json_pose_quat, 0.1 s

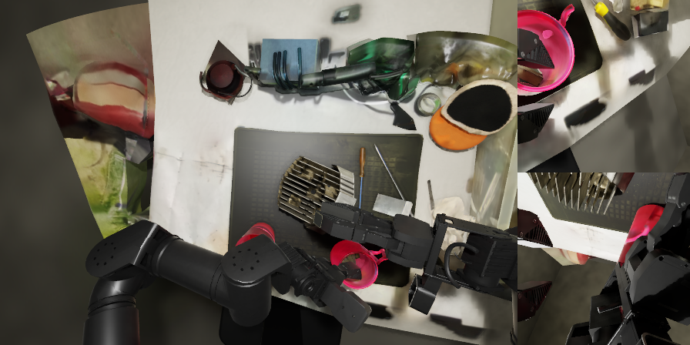R 370 -8 228, 8 93 -36, -26 37 89, 43. L 186 -120 100, -26 -63 -73, -92 39 0, 44. Camera 453 75 713, -5 11 -99, 15 -98 -12
{"right": {"position": [0.370, -0.008, 0.228], "rotation": [0.107, -0.083, 0.819, 0.557], "gripper": 0.043}, "left": {"position": [0.186, -0.120, 0.100], "rotation": [0.304, 0.517, -0.775, 0.202], "gripper": 0.044}}

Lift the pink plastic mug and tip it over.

{"right": {"gripper": 0.044}, "left": {"position": [0.185, -0.122, 0.098], "rotation": [0.306, 0.518, -0.774, 0.201]}}
